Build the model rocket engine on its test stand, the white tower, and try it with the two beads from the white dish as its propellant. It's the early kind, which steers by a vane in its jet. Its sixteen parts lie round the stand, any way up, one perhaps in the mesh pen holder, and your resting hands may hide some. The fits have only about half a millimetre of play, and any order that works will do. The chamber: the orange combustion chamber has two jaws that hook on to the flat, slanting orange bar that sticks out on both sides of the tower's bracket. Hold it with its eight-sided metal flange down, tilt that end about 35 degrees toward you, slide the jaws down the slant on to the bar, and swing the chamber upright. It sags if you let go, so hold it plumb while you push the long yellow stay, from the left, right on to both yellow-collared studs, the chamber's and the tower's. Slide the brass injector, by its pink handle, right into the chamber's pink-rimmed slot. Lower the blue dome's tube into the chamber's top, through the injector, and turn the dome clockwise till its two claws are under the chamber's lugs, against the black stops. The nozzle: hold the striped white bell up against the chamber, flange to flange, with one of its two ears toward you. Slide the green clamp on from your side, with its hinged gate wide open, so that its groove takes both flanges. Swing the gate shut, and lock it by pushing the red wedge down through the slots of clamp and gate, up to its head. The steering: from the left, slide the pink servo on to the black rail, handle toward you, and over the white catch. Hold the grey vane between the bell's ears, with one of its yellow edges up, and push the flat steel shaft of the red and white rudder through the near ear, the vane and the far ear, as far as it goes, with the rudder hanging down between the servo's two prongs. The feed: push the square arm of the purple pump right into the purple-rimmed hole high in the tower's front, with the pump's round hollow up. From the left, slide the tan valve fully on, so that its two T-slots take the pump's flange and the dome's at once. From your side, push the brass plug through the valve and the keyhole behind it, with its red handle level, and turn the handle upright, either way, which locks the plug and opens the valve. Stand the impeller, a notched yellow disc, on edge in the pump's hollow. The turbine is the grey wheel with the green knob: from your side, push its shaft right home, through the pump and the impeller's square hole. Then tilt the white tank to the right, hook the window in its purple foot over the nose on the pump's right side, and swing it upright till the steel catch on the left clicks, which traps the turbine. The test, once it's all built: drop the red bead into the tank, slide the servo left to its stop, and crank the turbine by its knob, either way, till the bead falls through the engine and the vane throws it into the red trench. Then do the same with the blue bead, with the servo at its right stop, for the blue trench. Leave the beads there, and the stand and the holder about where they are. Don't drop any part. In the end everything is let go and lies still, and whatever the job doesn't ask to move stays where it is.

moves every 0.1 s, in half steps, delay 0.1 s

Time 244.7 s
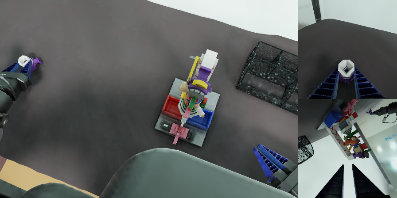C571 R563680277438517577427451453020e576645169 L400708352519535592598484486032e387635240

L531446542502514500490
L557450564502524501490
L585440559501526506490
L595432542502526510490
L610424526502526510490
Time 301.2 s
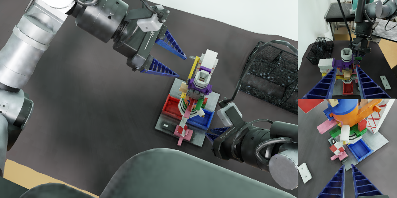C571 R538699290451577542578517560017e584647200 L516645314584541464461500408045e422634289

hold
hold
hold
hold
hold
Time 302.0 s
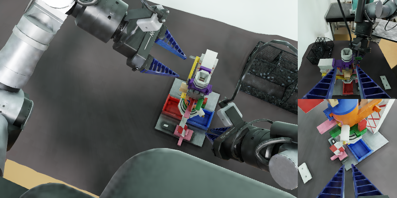C571 R538699290451577542578517560017e584647200 L516645314584541464461500408045e422634289

done
